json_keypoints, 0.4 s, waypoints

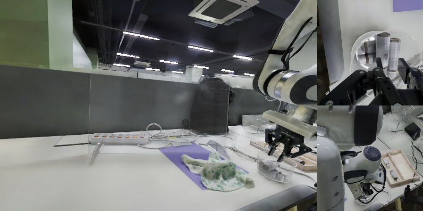R 318 -313 84, 28 -1 -96, 96 -4 28, 31. Camera 51 318 308, 91 -39 -11, -39 -92 6
{"arm": {"points": [284.5, -311.4, 199.1, 292.8, -312.2, 76.6, 342.2, -314.1, 90.8]}}

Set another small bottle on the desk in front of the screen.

{"arm": {"points": [287.2, -315.6, 175.6, 295.5, -315.8, 53.2, 344.4, -317.6, 67.1]}}
